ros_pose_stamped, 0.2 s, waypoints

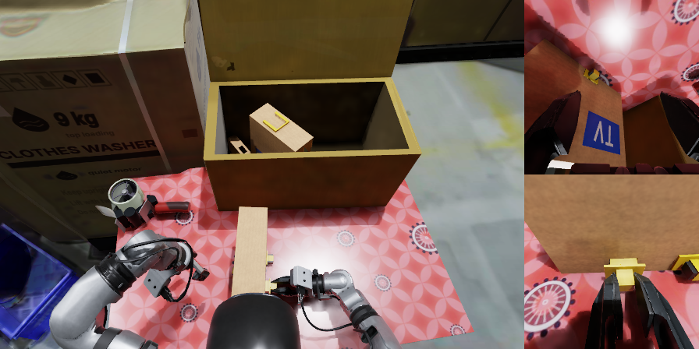R 224 -29 18, 3 95 -32, 100 -3 -1, 16. L 248 167 143, 19 -20 -96, 70 71 -1, 79. Camera 3 0 899, 55 1 -83, 0 -100 0
right_pose: {position: {x: 0.2244, y: -0.0293, z: 0.0181}, orientation: {x: -0.586, y: -0.561, z: -0.417, w: 0.409}}
right_gripper: {position: 0.0158}
left_pose: {position: {x: 0.2484, y: 0.1666, z: 0.1431}, orientation: {x: 0.377, y: 0.916, z: -0.055, w: 0.127}}
left_gripper: {position: 0.0789}

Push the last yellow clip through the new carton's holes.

right_pose: {position: {x: 0.2240, y: -0.0229, z: 0.0190}, orientation: {x: -0.587, y: -0.560, z: -0.418, w: 0.409}}
right_gripper: {position: 0.0000}
left_pose: {position: {x: 0.2485, y: 0.1666, z: 0.1431}, orientation: {x: 0.376, y: 0.916, z: -0.055, w: 0.126}}
left_gripper: {position: 0.0798}
